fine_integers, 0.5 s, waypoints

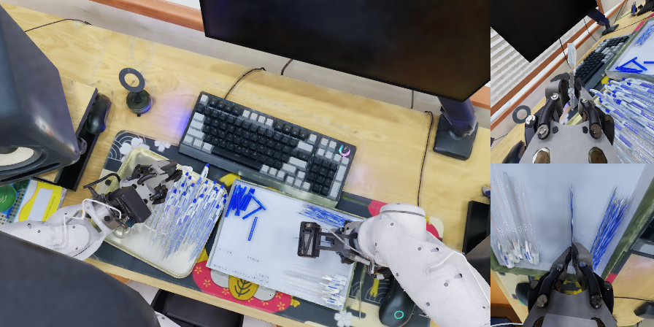R 342 -276 12, -4 26 -96, 98 18 0, 0. L 373 96 108, 77 -64 9, -50 -67 -55, 8. Camera 205 -112 958, 25 8 -96, 31 -95 0
34233,-27581,1221,-18772,-22449,-2568,0,37275,9637,10823,16614,-12302,22545,814

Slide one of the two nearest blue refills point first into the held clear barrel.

34046,-26803,1275,-18743,-22523,-2481,1362,37257,9648,10689,16724,-13438,22525,0
